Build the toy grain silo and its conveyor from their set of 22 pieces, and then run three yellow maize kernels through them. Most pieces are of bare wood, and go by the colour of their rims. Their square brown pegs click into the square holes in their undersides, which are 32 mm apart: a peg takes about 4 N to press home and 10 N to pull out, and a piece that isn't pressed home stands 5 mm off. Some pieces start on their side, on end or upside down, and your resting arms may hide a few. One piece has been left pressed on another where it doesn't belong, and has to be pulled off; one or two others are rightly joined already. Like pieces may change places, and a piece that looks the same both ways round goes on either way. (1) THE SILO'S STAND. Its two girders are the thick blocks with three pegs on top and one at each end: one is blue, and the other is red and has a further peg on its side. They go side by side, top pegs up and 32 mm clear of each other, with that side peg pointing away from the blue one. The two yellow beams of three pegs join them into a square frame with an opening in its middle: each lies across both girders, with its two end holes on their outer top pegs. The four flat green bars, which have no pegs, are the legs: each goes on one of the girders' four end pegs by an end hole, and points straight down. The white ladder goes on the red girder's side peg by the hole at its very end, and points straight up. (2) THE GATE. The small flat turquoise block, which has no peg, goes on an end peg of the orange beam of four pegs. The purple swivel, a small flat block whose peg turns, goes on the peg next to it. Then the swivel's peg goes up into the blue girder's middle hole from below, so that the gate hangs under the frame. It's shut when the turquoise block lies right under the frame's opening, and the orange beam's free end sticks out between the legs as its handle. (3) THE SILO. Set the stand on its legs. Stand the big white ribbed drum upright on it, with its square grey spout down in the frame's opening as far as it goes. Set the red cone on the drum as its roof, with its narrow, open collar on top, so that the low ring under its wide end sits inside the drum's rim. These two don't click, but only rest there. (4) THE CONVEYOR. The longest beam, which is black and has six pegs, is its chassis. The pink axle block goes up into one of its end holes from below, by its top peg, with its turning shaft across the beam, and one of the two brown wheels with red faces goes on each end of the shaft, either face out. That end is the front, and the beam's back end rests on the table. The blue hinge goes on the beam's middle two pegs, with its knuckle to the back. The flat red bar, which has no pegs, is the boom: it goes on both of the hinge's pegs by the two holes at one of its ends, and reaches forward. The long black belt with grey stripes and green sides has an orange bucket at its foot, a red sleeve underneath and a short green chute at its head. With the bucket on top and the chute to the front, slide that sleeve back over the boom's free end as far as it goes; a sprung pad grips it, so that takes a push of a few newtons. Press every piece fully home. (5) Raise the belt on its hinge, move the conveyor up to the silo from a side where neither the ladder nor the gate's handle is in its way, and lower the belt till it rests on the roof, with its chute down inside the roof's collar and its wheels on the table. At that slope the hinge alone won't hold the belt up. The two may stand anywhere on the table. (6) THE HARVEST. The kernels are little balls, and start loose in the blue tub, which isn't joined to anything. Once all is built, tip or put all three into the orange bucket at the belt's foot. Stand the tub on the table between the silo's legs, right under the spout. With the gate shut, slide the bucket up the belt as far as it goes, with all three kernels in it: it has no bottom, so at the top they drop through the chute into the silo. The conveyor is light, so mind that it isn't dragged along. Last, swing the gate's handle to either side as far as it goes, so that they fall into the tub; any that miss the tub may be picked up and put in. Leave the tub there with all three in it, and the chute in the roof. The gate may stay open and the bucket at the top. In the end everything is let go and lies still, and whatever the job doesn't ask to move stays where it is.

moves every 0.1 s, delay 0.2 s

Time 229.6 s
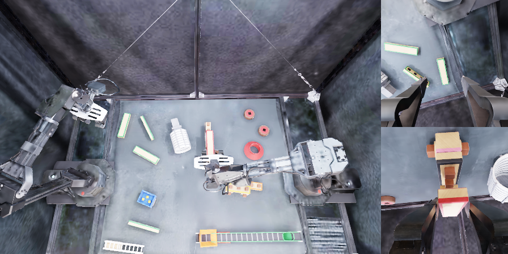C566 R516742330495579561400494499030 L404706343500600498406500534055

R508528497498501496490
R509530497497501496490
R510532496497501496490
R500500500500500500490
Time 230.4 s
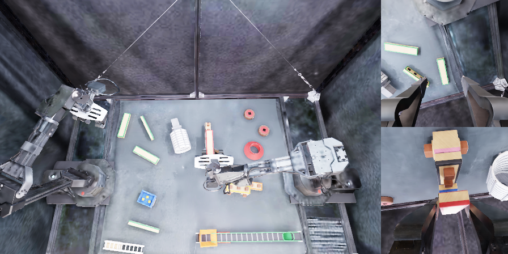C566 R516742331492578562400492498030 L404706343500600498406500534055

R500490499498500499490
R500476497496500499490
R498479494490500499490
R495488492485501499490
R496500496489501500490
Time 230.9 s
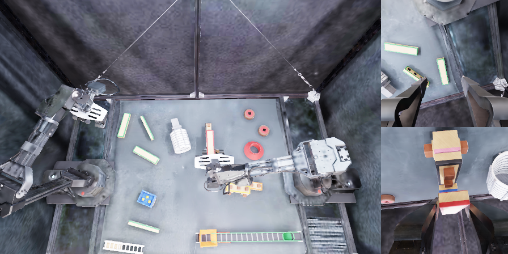C566 R516739329494581559400494498030 L404706343500600498406500534055

R497504501495502501490
R497506502
R498508503
R499510503
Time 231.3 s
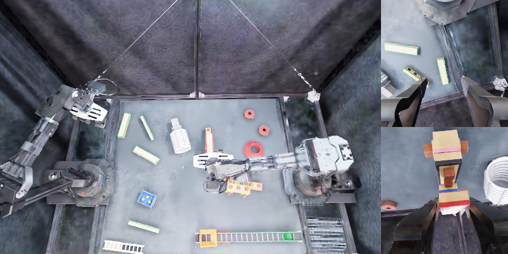C566 R515738327495587550400495499030 L404706343500600498406500534055

R501513503
R501512504
R503510503
R502506504
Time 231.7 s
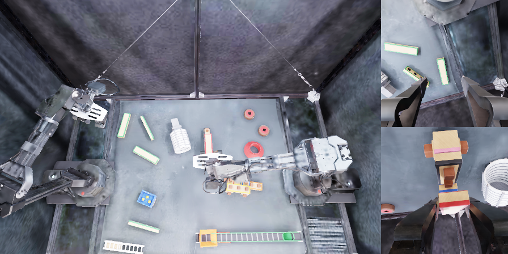C566 R514740327494587549400493499030 L404706343500600498406500534055

R503506504
R502506504
R503506504
R502504504
R501502502
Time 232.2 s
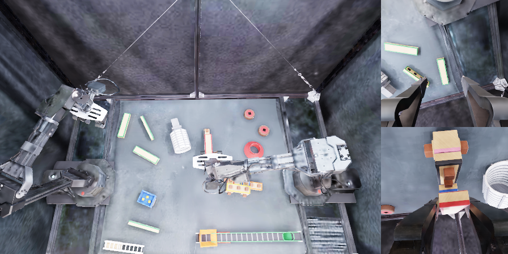C566 R514741327494587549400494499030 L404706343500600498406500534055

R501502501
R501501501
hold
R499502500
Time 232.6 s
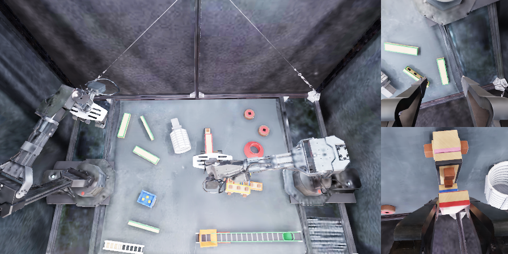C566 R515742328495587550400495499030 L404706343500600498406500534055

R499504499
R499506499499500500490
R499506499
R499505500
R500500500
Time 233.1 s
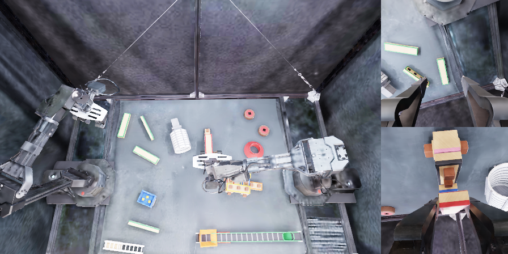C566 R514743328495587550400494499030 L404706343500600498406500534055

hold
R501500500
R501499499
hold
R500499499500500500526
R500498499500500500526
R498497499500500501522
R496494499500500502505
R496485493 L515503497501499499500
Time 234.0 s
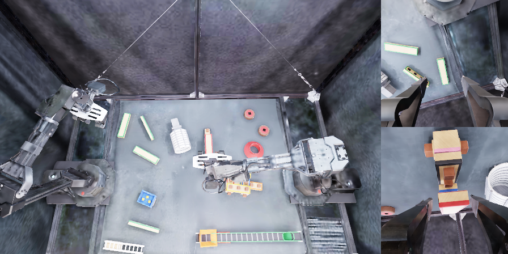C566 R515743328495587550400495499050 L404706343500600498406500534055

R497476488 L529506493503497499500
R497468483 L539509490504498500500
R496474484 L528508492
R507478484499502504500 L527509493502499500500
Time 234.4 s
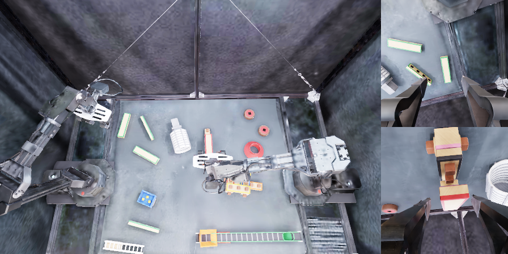C566 R515740327496587550400495501054 L410706342501600501405501530055

R519481485499506504500 L531510492502497500500
R528482483499509504500 L538512489503498500500
R522488486499506503500 L528509492
R525492487499507503500 L527509493502499501500
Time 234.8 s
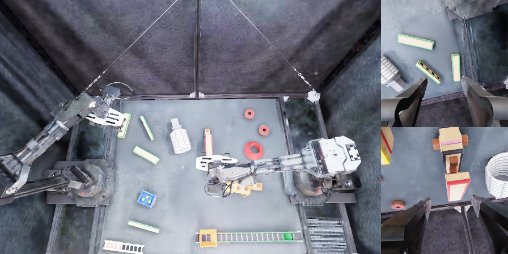C566 R519733322496587549401492506054 L422709340502600504404500527055

R533496489499509502500 L529509494503497501500
R539497487499511503500 L537509491503497500500
R531498489499508502500 L531505494503499499500
R530496489499509502500 L532504495504498499500
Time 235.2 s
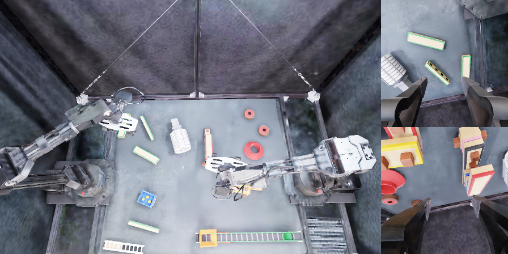C566 R530731319499587549402489518054 L432712337501600506403499524055

R532495489499511503500 L535504495505497499500
R536494488499512504500 L541506492505498499500
R526496490499508503500 L531503494504499499500
R523497493499508502500 L531503494504498499500
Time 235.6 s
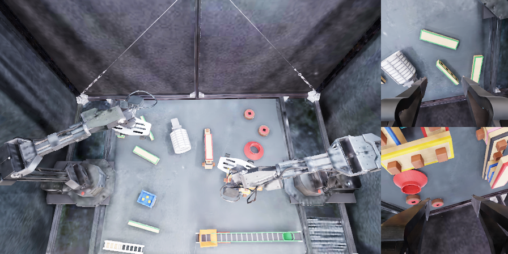C566 R542730317503588548406486531054 L444715334500600510402498520055

R524497495499511502500 L535503494504497498500
R527496495499513503500 L541505492504498498500
R520497494500508502500 L531503495504499498500
R519497496500508502500 L531502495504498499500
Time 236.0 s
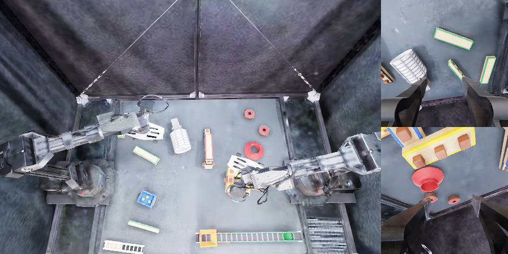C566 R550729316505589546411484542054 L453717332500599513401498517055

R520497496499510502500 L535503495504497499500
R523497497499513503500 L541504491505498499500
R516498498499509502500 L531502493504499498500
R516498499499509502500 L531502494504498498500
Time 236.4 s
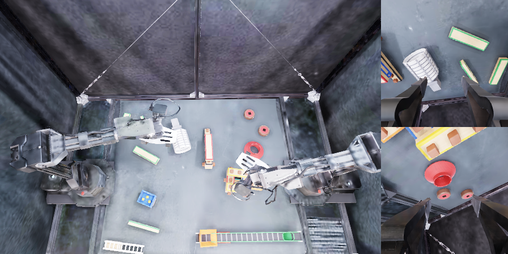C566 R557727315508589545417481553054 L465720330500599516401498514055

R518497500499511503500 L535502494504497498500
R521497501499514503500 L540503492505497498500
R515499501500510502500 L531500492504498498500
R514498502500510502500 L531500493503498498500
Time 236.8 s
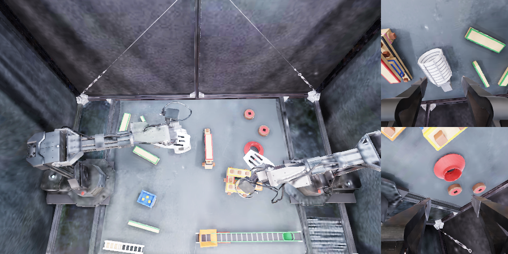C566 R565725315510590542427478565054 L478723327500598520401498510055

R515498502499511502500 L535500494504497498500
R518497503499514502500 L540502491504497498500
R514499502499510501500 L530500492504499498500
R513499502499510501500 L530499492504499498500
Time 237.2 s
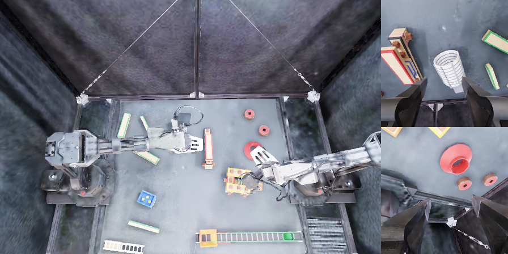C566 R569724315511591540436476573054 L488725325500597523400499507055

R514498503499512502500 L535499493504497498500
R516497504499514503500 L540500492504496498500
R512499503499510501500 L530498493504498498500
R513499503499511501500 L529501494504498498500
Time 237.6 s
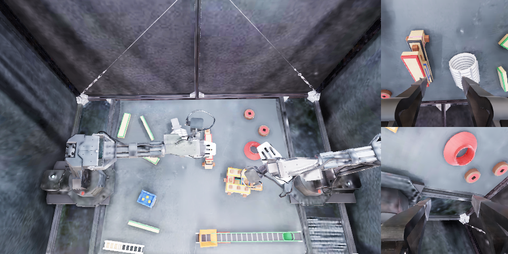C566 R575723317514592537449475582054 L501728321500596526400499503055

R515497504499514502500 L533504495504497497500
R516497504499515503500 L532506497504497497500
R519496505499517503500 L519499498503499497500
R522496505499519504500 L509492500502499497500
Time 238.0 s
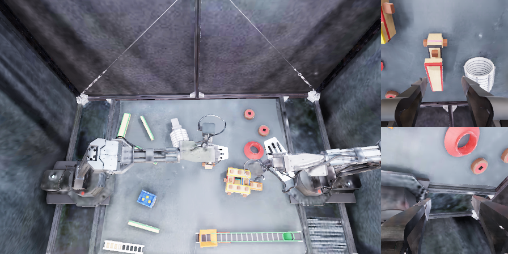C566 R580721318515593533463474589054 L512733319499596530400499500055

R525495506498522504500 L504489500501499497500
R525495506498522504500 L503489500
R525495506498522504500 L502489500
R525495505498522504500 L502489500
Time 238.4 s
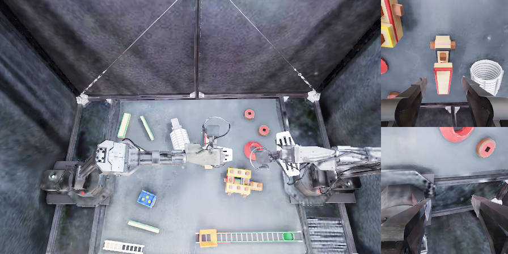C566 R588719320516595528487474596054 L515735319499595531400499499055

R525495506498522505500 L502490500
R525495506497523505500 L501491501
R524495506497523505500 L501492500
R523495507497522504500 L500494500
